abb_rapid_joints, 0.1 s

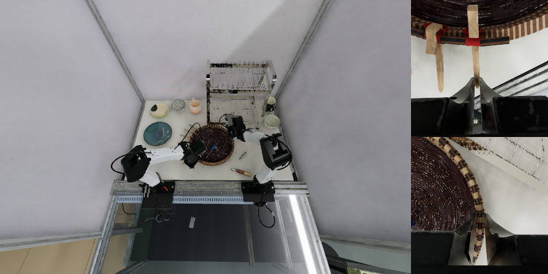R joints 21 97 50 0 -2 -5, 376 -159 56, 63 28 -73, 44 -90 4, 14. L joints -57 86 48 -43 -3 -19, 129 106 48, 14 -12 -98, -61 -79 0, 7. Camera -190 -4 979, 50 2 -87, 1 -100 -2
T_ROB_R: MoveAbsJ [21.1,97.0,50.2,-0.1,-1.6,-5.3], vmax, fine, tool0;
T_ROB_R: g_MoveTo 13.7;
T_ROB_L: MoveAbsJ [-57.2,85.9,48.2,-42.7,-3.4,-18.8], vmax, fine, tool0;
T_ROB_L: g_MoveTo 7.1;

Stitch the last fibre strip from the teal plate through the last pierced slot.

T_ROB_R: MoveAbsJ [20.8,97.9,50.0,-2.4,-1.2,-5.3], vmax, fine, tool0;
T_ROB_R: g_MoveTo 0.0;
T_ROB_L: MoveAbsJ [-58.6,82.0,45.6,-43.0,-4.4,-20.6], vmax, fine, tool0;
T_ROB_L: g_MoveTo 0.0;
